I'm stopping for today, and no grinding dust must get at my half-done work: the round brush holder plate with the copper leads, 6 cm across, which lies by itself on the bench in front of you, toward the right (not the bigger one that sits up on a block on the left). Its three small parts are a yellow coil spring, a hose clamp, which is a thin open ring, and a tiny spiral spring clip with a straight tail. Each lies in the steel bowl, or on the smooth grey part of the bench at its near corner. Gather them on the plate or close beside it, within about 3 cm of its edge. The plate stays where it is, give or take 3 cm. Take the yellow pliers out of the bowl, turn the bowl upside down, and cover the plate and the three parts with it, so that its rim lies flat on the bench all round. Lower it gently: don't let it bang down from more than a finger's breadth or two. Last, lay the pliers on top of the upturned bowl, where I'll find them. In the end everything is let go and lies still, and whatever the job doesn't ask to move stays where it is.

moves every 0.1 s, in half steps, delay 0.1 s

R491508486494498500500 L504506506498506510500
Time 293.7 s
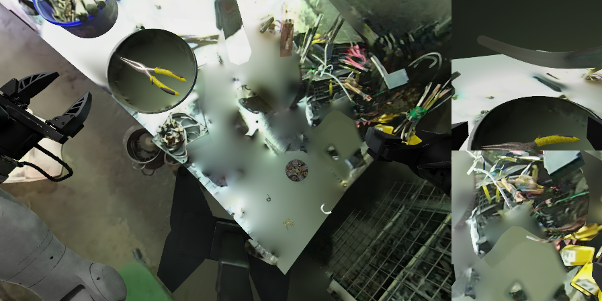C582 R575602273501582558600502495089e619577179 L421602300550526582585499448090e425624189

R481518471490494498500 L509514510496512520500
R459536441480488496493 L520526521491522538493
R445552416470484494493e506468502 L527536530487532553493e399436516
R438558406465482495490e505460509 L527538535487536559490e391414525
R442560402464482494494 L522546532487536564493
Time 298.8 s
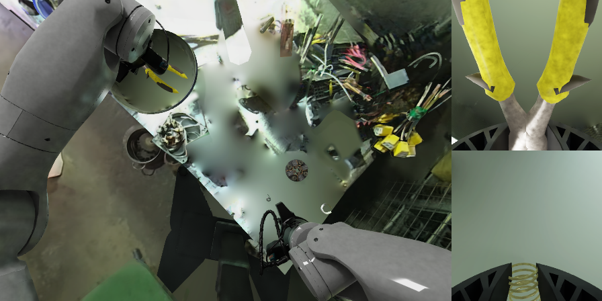C582 R537652223501600501450500587017e586528211 L441629328477592531448515416029e420569238

R514448536502500501506 L501504496
R532450566
R555472606 Le497474501
R566492626 Le499472504
R570502631 L494492504
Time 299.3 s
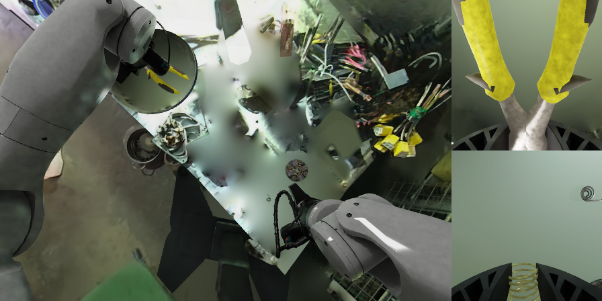C582 R544642237500600500449500586017e588521206 L442630328477592530448515416029e420567238

R570504627
R552504596 L501504498
R536502566 L501504498
R516502530 Le499478502
R506500511 Le499480502
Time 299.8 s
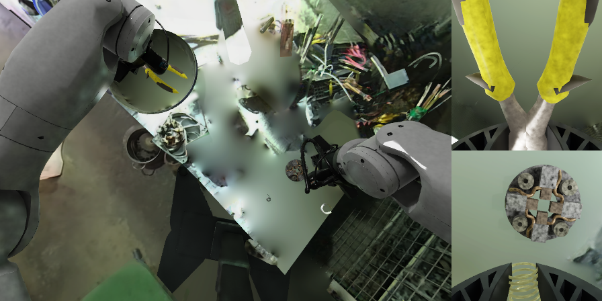C582 R556643260501600500450500587017e587526209 L442629328477592531448515416029e419566238

L495496502
hold
L499506497
hold
hold
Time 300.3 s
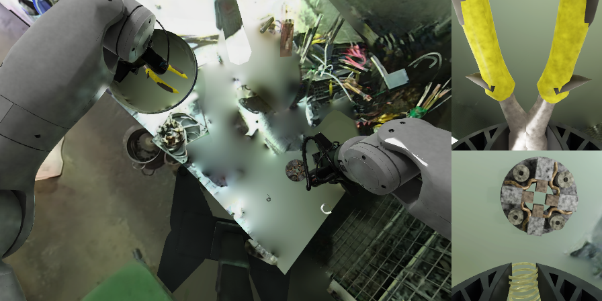C582 R557643261501600501450500587017e587526210 L442629328477592531448515416029e419564238

hold
hold
hold
R500514496 L517500485498506499490
R497526490 L533500470498510499490
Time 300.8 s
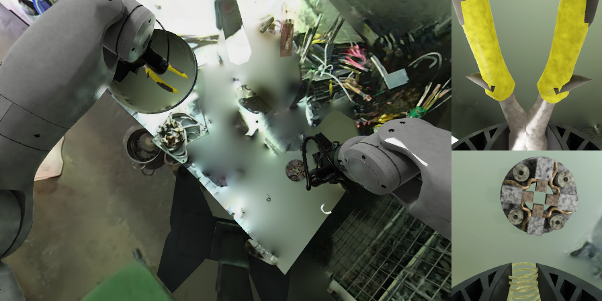C582 R557643261501600501450500587017e587527210 L442629328477592531448515416029e419563238

R499536491 L571502442494518500490
R500540496 L597504420492524499490
R503532499 L614504410493530497490e494482498
R503520499 L611506406492530499490e502478501
R502510501500500500516 L607500409492530499490
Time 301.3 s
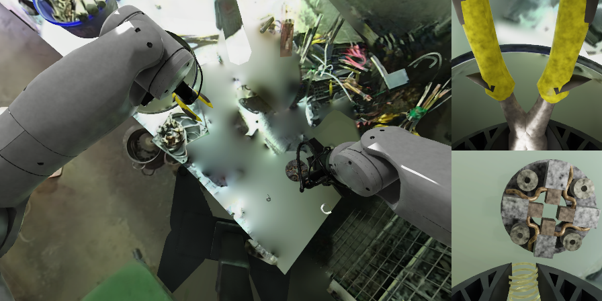C582 R556651260501600500450500587017e587531213 L463630311484594529434512426029e417562237

R502506501500500500516 L614500408492530499490
R502502501500500500510 L615508406493530497490
L620512404491532496490
R502482501 L597530418492524499490e544486520
R502464501 L579544432496516500490e545484518
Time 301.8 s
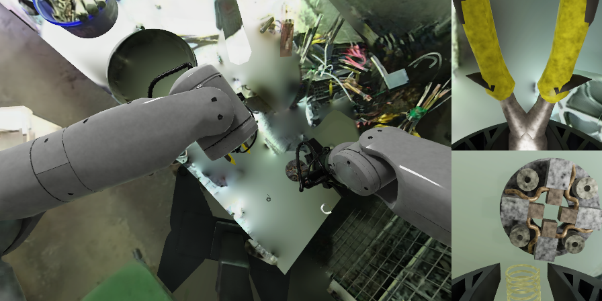C582 R556652260500600500450500587032e587531213 L488631290492596526419509442029e422561240

R504452489502518501500 L548556455499510502490
R508450475502534501500 L541566462498506499490
R513470458499550502506 L529574466
R514490448499562502506 L525570471e531516508
R517502442499564502507 L514552482e523502507
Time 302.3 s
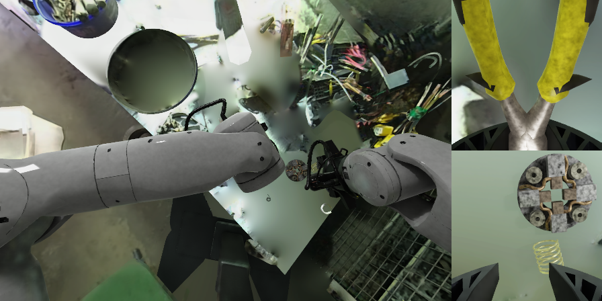C582 R559643255501600500471500596034e591525207 L501645279495597525415509447029e431563243

R519502443499564502505 L503530493
R519500441499566502507 L502512501502502501517
R517500442501566503505 L501508498499502502517
R513500445501562503506 L501504496499500502515
R513500445499562502500e543520452 L500504496
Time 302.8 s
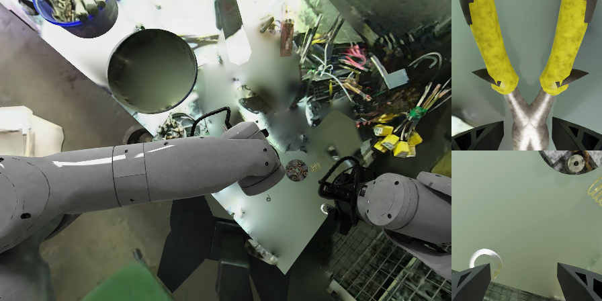C582 R565643240501600500537500593045e605529196 L503652278494597525415508448044e434564244

R507500460499546502500e522502468 L500504494e506484502
R509500473500528500500 L500504496e506482502
R505500487500514500500
R500500494e497492497
Re494490500 L500502496
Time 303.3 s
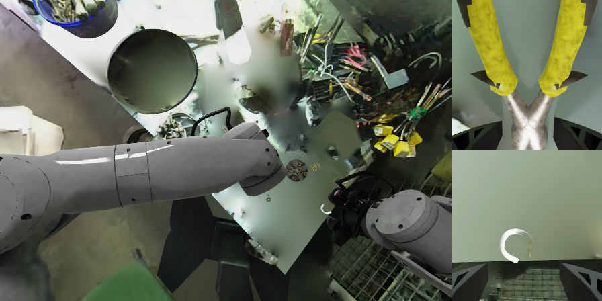C582 R566643232500600499563500578047e611532189 L503653277494597525415508448045e435562244

hold
hold
hold
hold
hold
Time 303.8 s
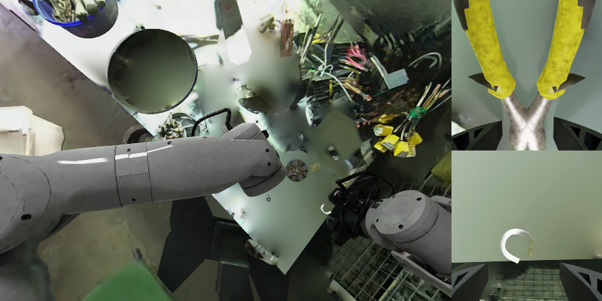C582 R566643232500600499563500578047e609531190 L503653277494597524415508448045e434561244

hold
R496510500500486500500 L497482501
R491522501500474500500 L495462502
R487538499500464500500 L467424513501500498505
R487548499500460500500e453484552 L442400520501500498505
R493540495498478499500e459484544 L417406536503492493505
R506526496497494497500 L405428538503488486500
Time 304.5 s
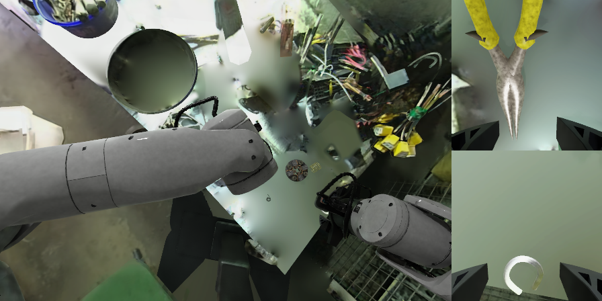C582 R563651233499600501542500591047e605530196 L495638279495597524415508448049e425555240

R502514501 L376458541504480478500e375488424
R500508500 L359474545507474471500e369508402
R499504502500500500471 L349488543506470470500
R499502502500500500471e488492508 L354496541506470470500
R499502502500500500482e486490507 L355502539503472471500
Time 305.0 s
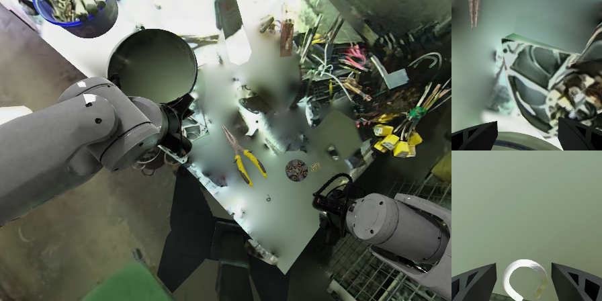C582 R563654232500600500541500591032e602530199 L465630289512595529429529436051e398554221

R502500501501498498492 L350504541502472473500
R502484501501500498492 L354510541504478480500
R500470500500500500492 L360518539503484486500
R486454518501506503490 L395520527500490494500
R476446533502510501490 L424518517498494499500
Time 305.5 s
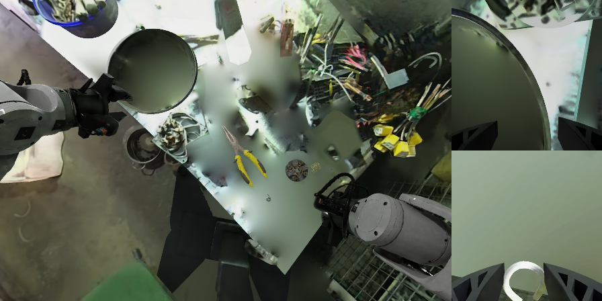C582 R563650233500600499541501591026e600527199 L432631299525590535446543427051e386558204

R452464565502518501490e452480535 L465510507
R437488582502524501490e432496563 L484506502
R451502569503518499490 L496502499
R465502544501510498490 L496502499
R483502521
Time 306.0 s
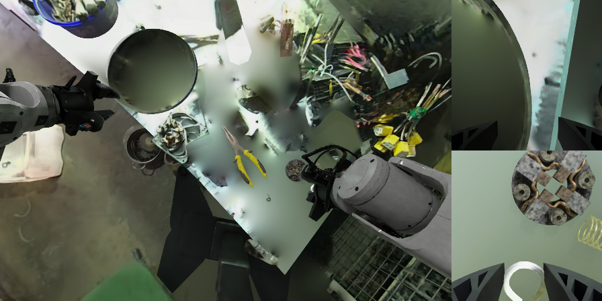C582 R553644246500600499556500583026e592525206 L426633300525591535447542426051e386558203

R492500510e480492507
Re486490503
hold
hold
hold
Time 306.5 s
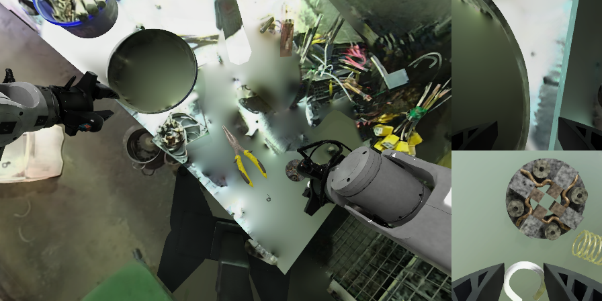C582 R552645248500600499557500582026e589525208 L426633300524591535448542426051e386558203

hold
hold
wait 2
R499512502
R499526504
R499538502
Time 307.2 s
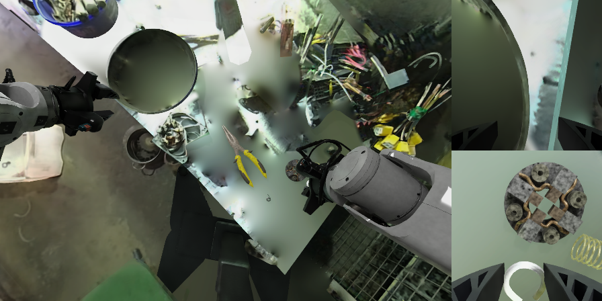C582 R551646249500600500557500582026e588525208 L426633300524591535448542426051e386558203

R500540500e483516521
R501532498e483508515
R503522499
R501512498500500500514
R501506498500500500514
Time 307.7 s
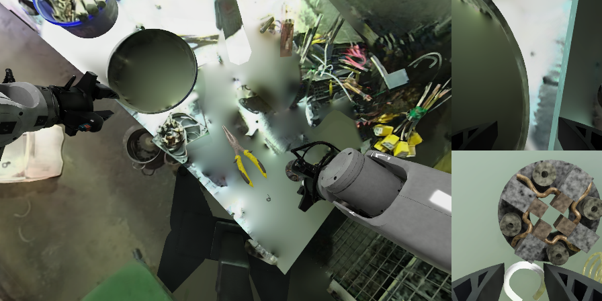C582 R551653249500600500557500582026e585528212 L426633300524591535448542426051e386558203

R501502498500500500510
hold
R499480497
R499458497
R468444487500516500500
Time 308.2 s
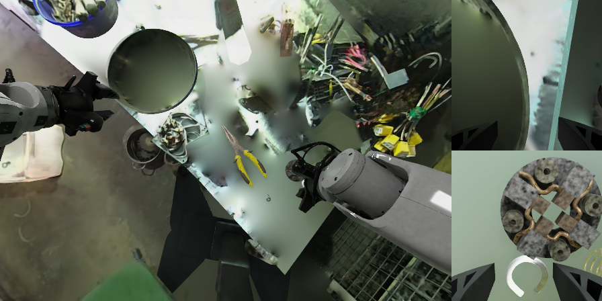C582 R551652249501600499556500583039e585528212 L426633300524591535448542426051e386558203

R438444473502532501500
R401468456502542501495e445464504
R382492444500552500495e418472521
R405504451499540497495
R433504462499526497500
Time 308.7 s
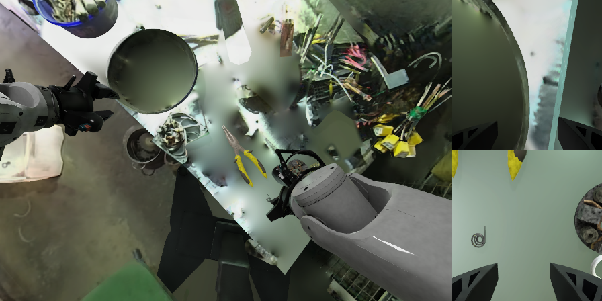C582 R532643240500600500582500557034e576520211 L426633300524591535448542426051e386558203

R468500483500512500500
R491500496
R497498501
R498500499
R493514506
R489526511
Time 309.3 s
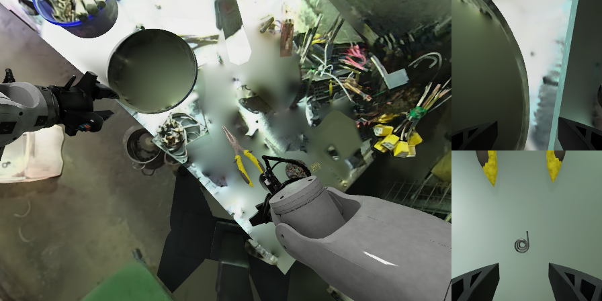C582 R526644237500600500587500550033e570519213 L426633300524591535448542426051e386558203

R490540509500498500495
R495546507500498500495
R499536502
R500520500e506524513
R500510500e510516508
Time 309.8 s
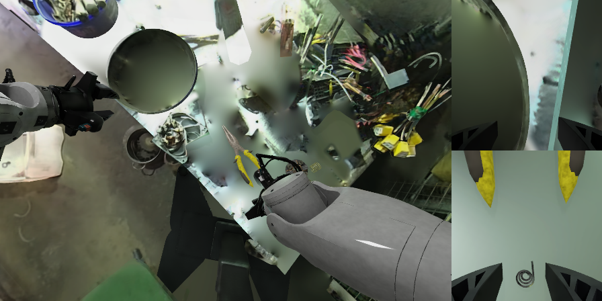C582 R524652239500600500586500550029e568525217 L426633300524591535448542426051e386558203

R496506499
R497502501500500500479
R497502501500500500479
R498502499500500500489
R498500499
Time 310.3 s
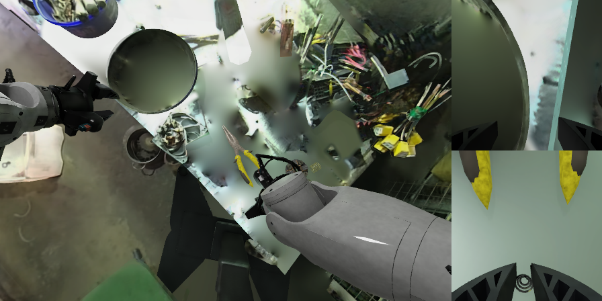C582 R525653239500600500587500550011e569527218 L426633300524591535448542426051e386558203

R500480500
R500458500
R513448538
R528452569e536498486
R545472608e540526503
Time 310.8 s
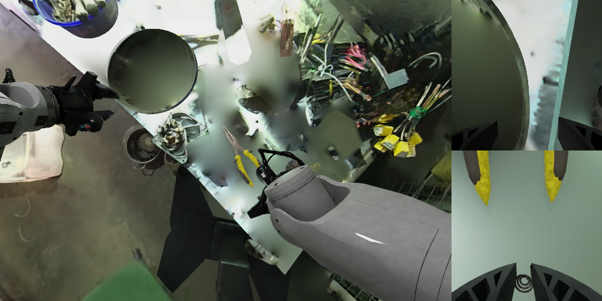C582 R526647240500600498586500551011e570523216 L426633300524591534448542426051e386558203

R552494624
R542504601
R529504568
R513502531
R504500512e493498501
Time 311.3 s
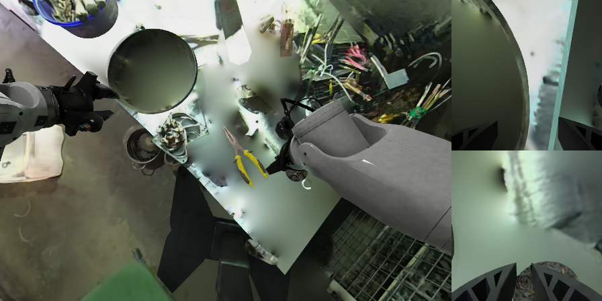C582 R536644264500600499586500551011e576531218 L426633300524591534448542426051e386558203

Re493494501
hold
hold
hold
R502512501
R502524501
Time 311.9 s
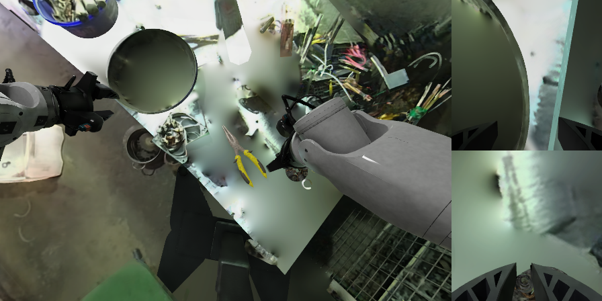C582 R536645266500600500586500550011e575531218 L426633300524591534448542426051e386558203

R503538497
R501540498e480514513
R501532498e477506510
R503520499
R503512499498500499511
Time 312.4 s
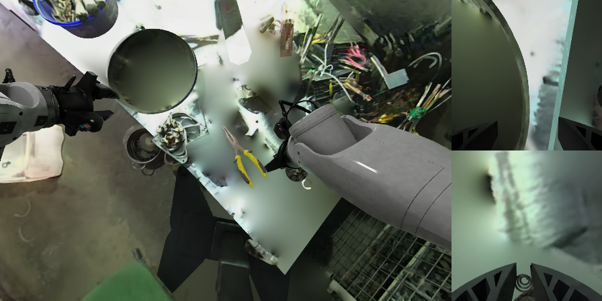C582 R536652266500600500587500550011e572534221 L426633300524591534448542426051e386558203

R501506498500500500511
R500504500500500500508
Re489494500
R501484498e489480496
R500464500
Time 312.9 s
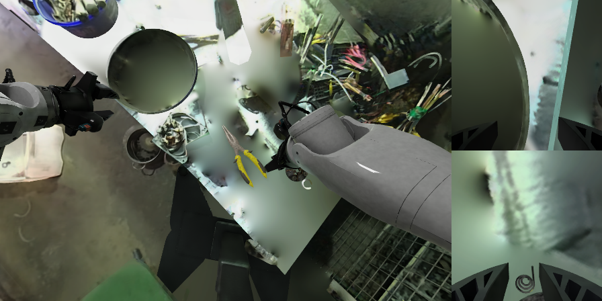C582 R536653266499600499587501550021e571535221 L426633300524591534448542426051e386558203

R486440503502498501505
R471424503504498501505
R437436512509496506512
R410458516512496507510
R391480514514494508517
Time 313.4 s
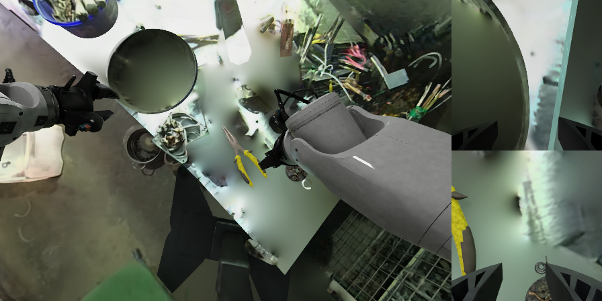C582 R528639267498600504586500550031e567525217 L426633300524591534448542426051e386558203

R385490519514494508512
R413496513510496506511
R441498507507496505506
R473500502
R489500500
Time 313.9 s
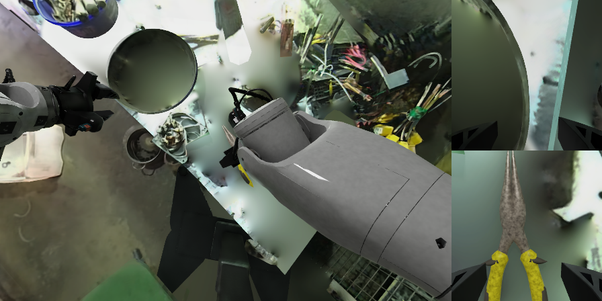C582 R508636271492599513585500553049e557525219 L426633300524591534448542426051e386558203

hold
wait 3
R489522506
R481544514
R478568517
R479578520
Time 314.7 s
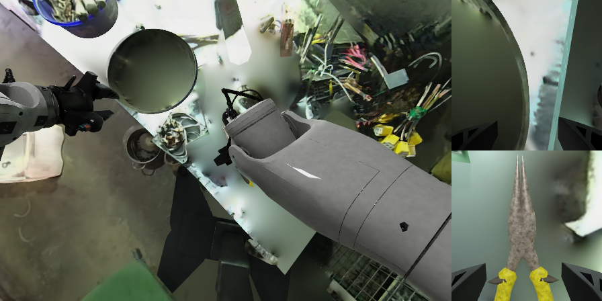C582 R505642273491599513584500553050e555529221 L426633300524591534448542426051e386558203

R487564510
R497542503
R504518501501502498460
R503508499501500498460
R502502501500500500464e507508503
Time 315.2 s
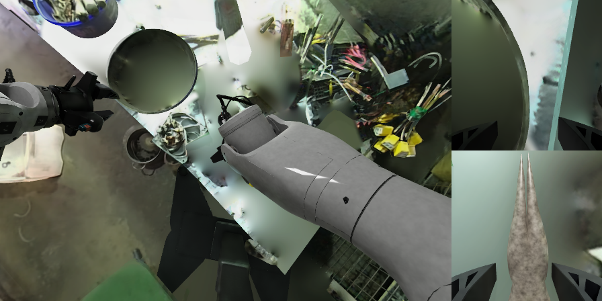C582 R502653275492599513585500553034e551538225 L426633300524591534448542426051e386558203

R502502501500500500471e509508504
R503488499500500500471
R503474499500500500471
R510444497
R517424494
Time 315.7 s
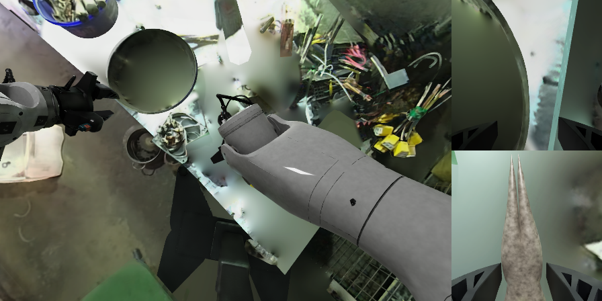C582 R503650274492599513585500553030e552537224 L426633300524591534448542426051e386558203

R519436495
R517458494
R510480496
R504490501
hold
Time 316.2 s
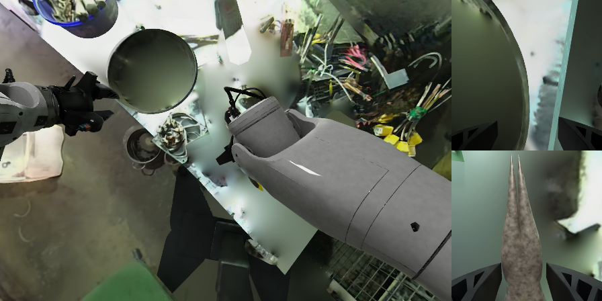C582 R507639273492599513585500553030e557528221 L426633300524591534448542426051e386558203

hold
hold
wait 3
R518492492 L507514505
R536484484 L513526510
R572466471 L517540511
